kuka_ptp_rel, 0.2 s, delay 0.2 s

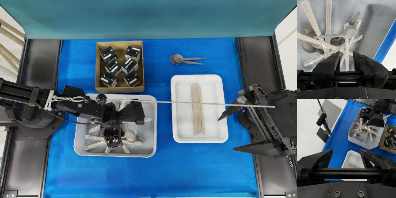R joints 20 -37 21 2 60 -2, -114 -186 373, -27 68 -69, 93 38 1, 70. L joints -9 0 30 -11 53 -18, -84 126 112, -16 -12 -98, -95 -25 19, 30. Camera -157 6 832, 26 1 -96, 0 -100 -1

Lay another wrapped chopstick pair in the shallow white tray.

L: PTP_REL {A1 -0.70, A2 2.68, A3 1.84, A4 -4.61, A5 -6.19, A6 3.98}
L: GRIP(23.0)
